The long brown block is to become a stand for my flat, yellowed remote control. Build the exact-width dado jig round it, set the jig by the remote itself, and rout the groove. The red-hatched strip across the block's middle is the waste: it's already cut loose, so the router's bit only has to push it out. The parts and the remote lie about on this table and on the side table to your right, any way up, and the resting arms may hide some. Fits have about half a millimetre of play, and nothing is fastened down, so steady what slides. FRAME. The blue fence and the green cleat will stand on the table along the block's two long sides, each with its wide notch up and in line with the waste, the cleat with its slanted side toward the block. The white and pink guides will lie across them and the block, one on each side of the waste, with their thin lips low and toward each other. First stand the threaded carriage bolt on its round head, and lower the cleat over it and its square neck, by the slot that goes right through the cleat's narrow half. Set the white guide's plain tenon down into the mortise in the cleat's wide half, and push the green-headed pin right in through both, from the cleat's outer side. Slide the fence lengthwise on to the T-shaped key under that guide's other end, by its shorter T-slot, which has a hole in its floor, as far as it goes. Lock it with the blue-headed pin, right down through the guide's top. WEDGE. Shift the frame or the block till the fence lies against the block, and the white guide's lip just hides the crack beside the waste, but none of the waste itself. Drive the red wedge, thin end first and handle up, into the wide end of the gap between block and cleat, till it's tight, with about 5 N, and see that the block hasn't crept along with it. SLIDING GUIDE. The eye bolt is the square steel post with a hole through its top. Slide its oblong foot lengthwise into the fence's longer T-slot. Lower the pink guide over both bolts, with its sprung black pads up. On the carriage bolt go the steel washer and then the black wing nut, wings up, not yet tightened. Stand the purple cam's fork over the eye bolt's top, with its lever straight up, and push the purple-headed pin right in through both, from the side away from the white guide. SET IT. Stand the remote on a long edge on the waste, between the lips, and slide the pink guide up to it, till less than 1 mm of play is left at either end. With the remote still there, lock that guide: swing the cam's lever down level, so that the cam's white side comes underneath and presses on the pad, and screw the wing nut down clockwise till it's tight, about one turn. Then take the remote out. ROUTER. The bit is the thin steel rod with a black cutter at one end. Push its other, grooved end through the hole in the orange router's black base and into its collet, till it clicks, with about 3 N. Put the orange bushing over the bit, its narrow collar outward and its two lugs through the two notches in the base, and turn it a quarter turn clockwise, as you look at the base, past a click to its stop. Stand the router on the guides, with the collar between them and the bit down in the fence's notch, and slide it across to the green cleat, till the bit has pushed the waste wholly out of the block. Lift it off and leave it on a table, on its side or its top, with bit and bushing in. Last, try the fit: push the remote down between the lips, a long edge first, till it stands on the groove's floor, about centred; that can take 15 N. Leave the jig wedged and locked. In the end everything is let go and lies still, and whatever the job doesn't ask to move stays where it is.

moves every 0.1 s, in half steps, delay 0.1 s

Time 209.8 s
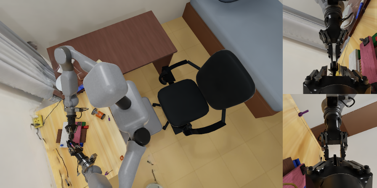C573 R379763237509514401467407484007e381692378 L371765241427514567533593516022e476681169

L501500502500500500478
L501500502500500500480
L501500502500500500479
L501500502500500500479
hold
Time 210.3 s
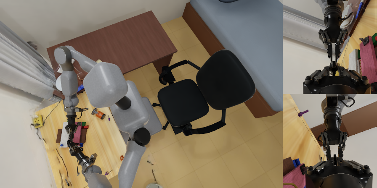C573 R379763237509514401467407484007e381692378 L371765241427514566533593516021e475681169

hold
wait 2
R500500500500500500514
R500500500500500500508
R500500500500500500505
